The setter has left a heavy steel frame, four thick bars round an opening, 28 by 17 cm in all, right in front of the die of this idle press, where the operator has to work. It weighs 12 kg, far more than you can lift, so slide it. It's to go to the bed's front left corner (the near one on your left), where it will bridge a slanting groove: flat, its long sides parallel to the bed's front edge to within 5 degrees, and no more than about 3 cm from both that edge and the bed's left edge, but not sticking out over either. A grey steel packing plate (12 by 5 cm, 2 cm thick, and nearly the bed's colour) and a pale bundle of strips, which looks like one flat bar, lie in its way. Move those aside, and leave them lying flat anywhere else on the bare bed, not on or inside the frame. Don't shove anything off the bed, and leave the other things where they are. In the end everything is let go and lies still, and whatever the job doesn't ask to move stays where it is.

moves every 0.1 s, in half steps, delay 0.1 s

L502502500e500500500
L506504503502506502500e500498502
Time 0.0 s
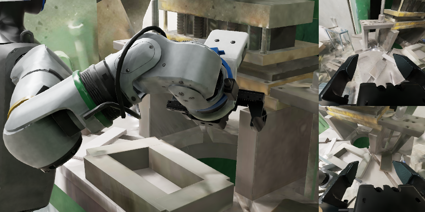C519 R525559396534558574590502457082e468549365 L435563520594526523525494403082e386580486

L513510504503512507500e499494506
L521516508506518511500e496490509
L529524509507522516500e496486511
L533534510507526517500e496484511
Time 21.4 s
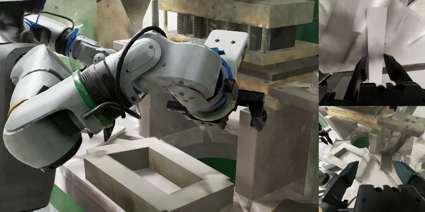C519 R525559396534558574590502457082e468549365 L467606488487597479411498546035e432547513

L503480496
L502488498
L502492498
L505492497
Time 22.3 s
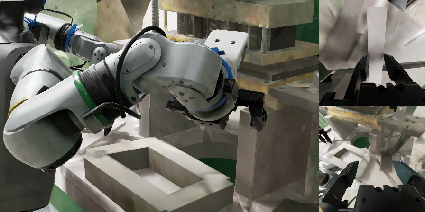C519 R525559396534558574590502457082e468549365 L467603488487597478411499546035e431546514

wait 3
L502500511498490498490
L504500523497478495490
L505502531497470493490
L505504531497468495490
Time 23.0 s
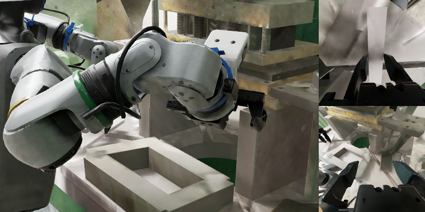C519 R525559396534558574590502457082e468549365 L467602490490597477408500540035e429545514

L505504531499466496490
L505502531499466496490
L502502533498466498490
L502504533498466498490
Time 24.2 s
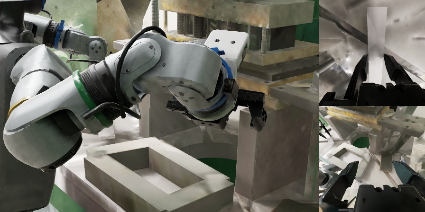C519 R525559396534558574590502457082e468549365 L469603508509597477402504480035e420545514

L506506525500476500490
L506506523500478500490
L508506524500476500490
L510508524500474500490
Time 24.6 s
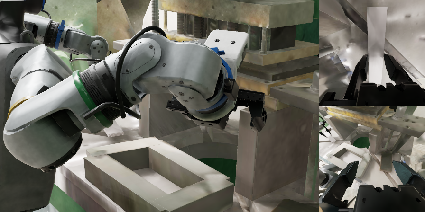C519 R525559396534558574590502457082e468549365 L470604512513597478406505465035e420545514

L510508524500476500490
L507506517500484500490
L507506517502486498490
L510506514502488498490
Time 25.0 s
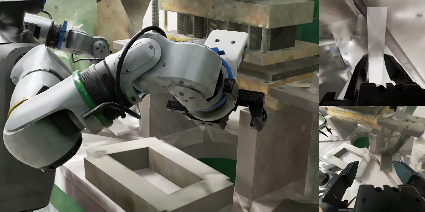C519 R525559396534558574590502457082e468549365 L472604515516597480411505454035e421546514

L509506516502486500490
L509506516500486500490
L507506516500488500490
L508506514500488500490
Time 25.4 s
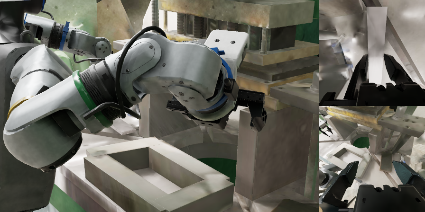C519 R525559396534558574590502457082e468549365 L473605517517597481415505448035e423546514

L506504511502490500490
L506504511502490500490
L506504511502492500490
L508504512502492498490
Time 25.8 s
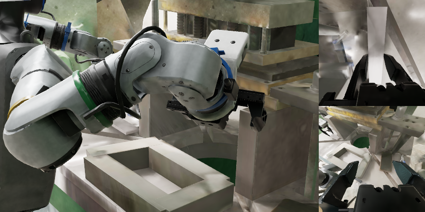C519 R525559396534558574590502457082e468549365 L474606519518597482417505444035e424547514

L506506511502492498490
L506506509500492500490
L505506507
L505508507
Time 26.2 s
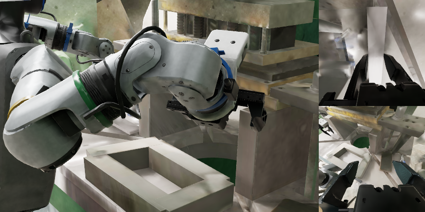C519 R525559396534558574590502457082e468549365 L475606520519597483420505441035e425547514

L503510507
L505510507
L505510507
L503506507502500498518
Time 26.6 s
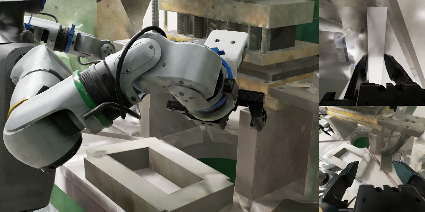C519 R525559396534558574590502457082e468549365 L476607520519597482420505440035e426548514

L499506504502500500518
L497506504504500501515
L495508503
L495508505
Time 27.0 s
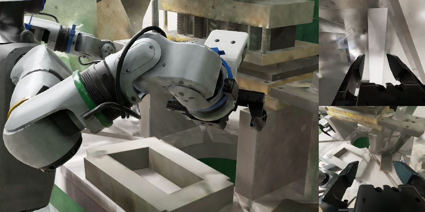C519 R525559396534558574590502457082e468549365 L477607520520596483420506440051e426548514

L495506503
L497504504
L497504504
hold
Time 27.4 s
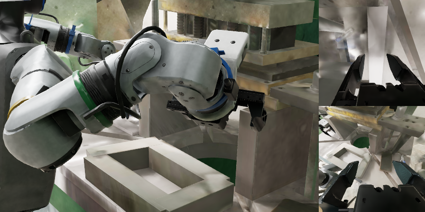C519 R525559396534558574590502457082e468549365 L476608521520597483420506440051e426548514

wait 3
R502506502 L499492492498502500500
R503512507498500500500 L499482484498504498500
R503518507 L498474475499506496500
R503520509496500501500e492490499 L501470472501506496500
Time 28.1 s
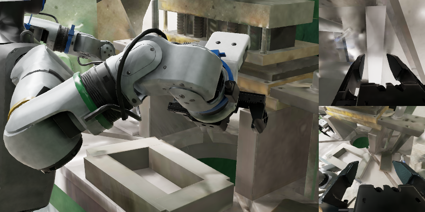C519 R526560397535558574590502456082e468549365 L476607520519597484420506441051e425548514

R503520509e492488499 L503470474501504496500
R502516513496498501500 L503474470499504494500
R503512517 L502476468497504493500
R502514513496500499500 L502478466497506493500
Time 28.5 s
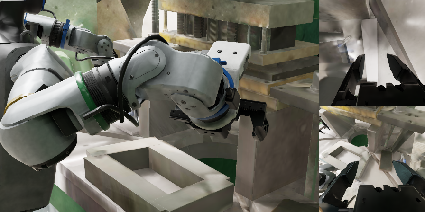C519 R526564397535561571589500455082e467548365 L475603516520597484418508444051e423545514

R502516513496500501500 L504478464497506493500
R502516511496502501500 L504478466499506494500
R502516511496500501490 L504480466499504494494
R502514513496498501490 L504482464499504494494
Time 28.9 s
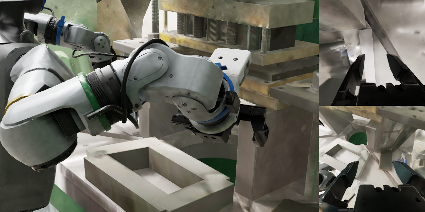C519 R527567399536563569589499454080e468549365 L475600510523596483416511447050e422544514

R502516511497498504494 L504484464499506496500
R502516511497498504500 L504484464499506496500
R502516511498498502500 L504486464499506496500
R502516511496498501491 L505488462499506496494
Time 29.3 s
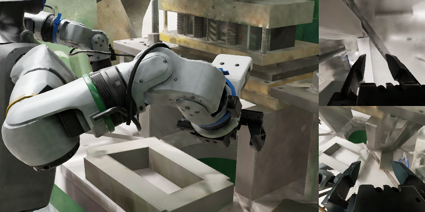C519 R528569400535565567589499455072e469549365 L476598505524596483415513449046e421543514

R502516511496498501491 L506486456499510496494
R503516509498496502495 L509484451499514496500
R503516509498496502500 L512484443497516495500
R503516507498496502500 L517482438497520493500
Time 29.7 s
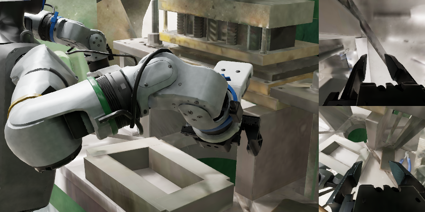C519 R528572401533567567590499456064e469549365 L474597504523596487417513445041e422542514

R503516507497496504490 L519482428495526493493
R505516507498496502490 L505490458500510498493
R505516507498496502495 L502492466500506500500
R505516505 L505492462500508498500
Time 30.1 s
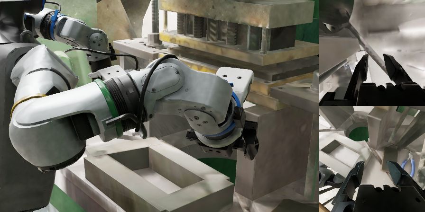C519 R528575403530568567591501459054e471549365 L477595493525595483411515456035e426542514

R506516503498496502500 L504490464500506498500e520508500
R506516503498496502491 L504492464500506500494
R504516503498494502491 L504492466500506500494
R503516505500494502495 L504492466500508502500
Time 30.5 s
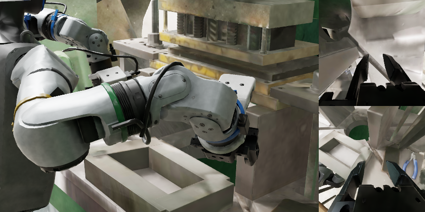C519 R529578404527569567592502461048e472550366 L478594487524595482409516461031e430543513

R503516505500494502500 L502492466500508500500
R503516505500494502500 L504494466500508500500
R504516503500494502490 L502494466502508502493
R503514505502494500490 L504494464502508502493
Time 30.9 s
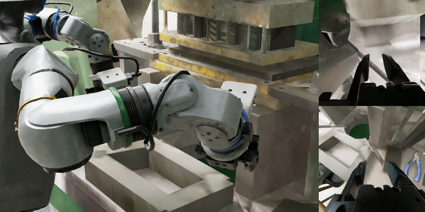C519 R529581405525569568593503464043e473551366 L479594481523596481407515465028e435543512

R503516505502494500495 L504494466502506502500
R501516504502494500500 L504494468500506502500
R502516502502494502500 L504494468500508502500
R502514502502494500491 L505494470502506502494
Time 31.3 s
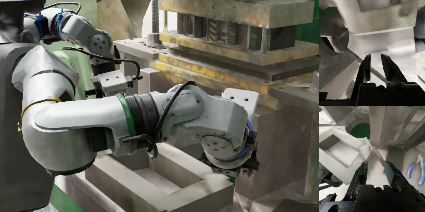C519 R530583405522568570594504467036e474552367 L480593475520596481406514470023e441543510

R502514502502494500491 L506496468501508504494
R501514504502494500494 L506496467501508504500
R501516504502494500500 L508496469501506504500
R501516504502494500500 L505496470501506504500
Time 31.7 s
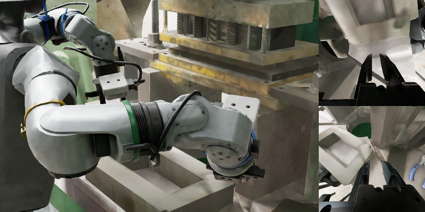C519 R530586406519567572595505470027e476553367 L481593469517597481404513476018e447543507

R501516504504494499490 L506496468499508504493
R501516504504494499490 L506496468499508506493
R501516504504494499495 L506496468501510508500e525482476
R501516504504494499500 L506498468501510508500e523480474
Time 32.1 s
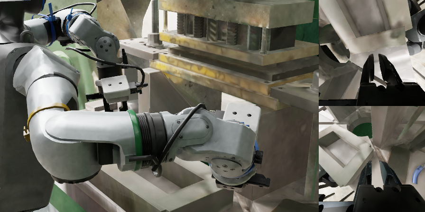C519 R530589406517565574596506473018e476555368 L482592463514597481402511481012e452542503

R501514506504496499500 L504500468501510508500
R499516506504496499490 L504504468498510510495
R501516506505494497490 L505502472498510510495
R501516506505494495500 L505502474498510510500
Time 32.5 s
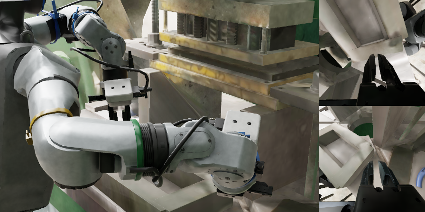C519 R530591407516563576597506475009e477557369 L483592458508598480401506488006e456540498

R501516506505494497500 L508500475501510508500
R499514506505496497500 L508500479501510506500
R499512506504496499500 L507500481501508506500
R499510504e504500501 L507500485499506504500
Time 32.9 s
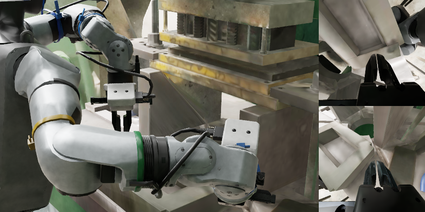C519 R530594408515560578597505477005e477560369 L484593453501598480400500494004e459539494

R501508506503496496496e504500503 L507500485499506504496
R501510506505496497500 L506500487499508506500
R501506508507498495500 L506500487499508506500
R501506508507498497500 L508500491499506504500
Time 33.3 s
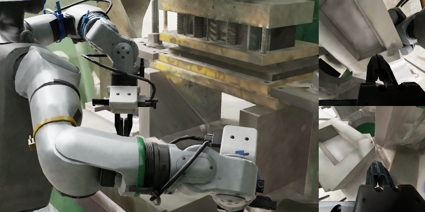C519 R530597408514559579598504479000e478561370 L484593450497598479400496498000e461539491

R501506506505498497500 L506500491499506504500
R501506506 L506500491501506504500
R499506506503496496500 L506500491501506504500
R499506506 L505500493499504504500
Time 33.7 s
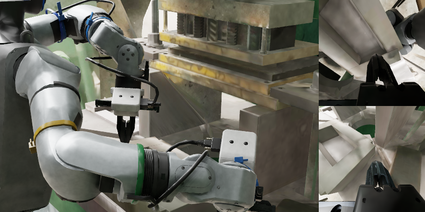C519 R530598409515557581598504479000e478563370 L485594448493597479400493502000e462539489

R501506506503496496500 L505500493499504504500
R501506504 L503500492499506504500
R501506506505498497500 L503500492499506504500
R499506506 L505498493500506502500
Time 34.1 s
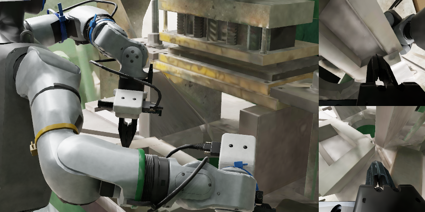C519 R530599409515555582598503480000e478564371 L485594447489597478401490504000e463539487

R499504506 L505498495
R499504506 L503500494500504502500
R501504506503496496500 L503500494499504504500
R501504506503496496500 L503500494501504504500
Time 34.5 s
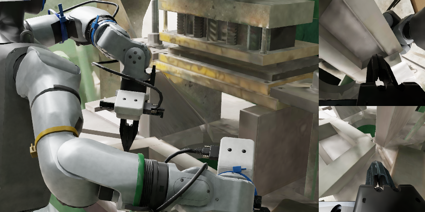C519 R530600410516554583598502480000e477565371 L486595446487597478401488507000e463539486

R499502504 L503500496
R499500504
R499498504 L502498500
R499498504
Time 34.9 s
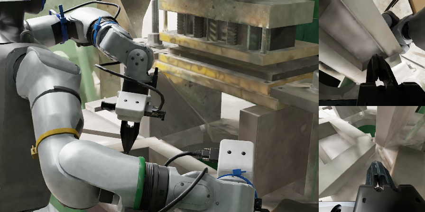C519 R530601410516554583598501481000e478566372 L486595445485596478401486508000e464539485

R499498506
R499498504
R499498504
hold
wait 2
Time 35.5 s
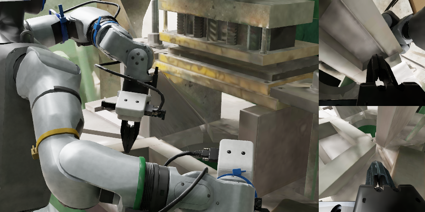C519 R530601410515554583598501481000e478566372 L486595445485597479401487508000e464539484

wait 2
R497502504 L500512502502500502500
R495504507 L498524502503502505500
R492506511502498500500 L497532504503500507500
R490508508 L495534503503500507500
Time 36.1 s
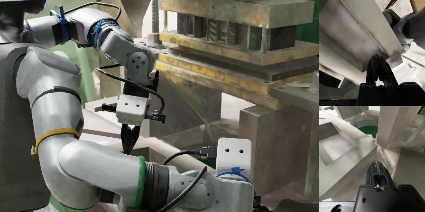C519 R530601411514553584599501483000e478566372 L486597445484597480401485509000e465540484

R493510507500498502500 L493534505505500507500
R493508507500496500500 L493534503505500507500
R490508508 L488530508505500507500
R488504512500496500500 L481526513505500509500
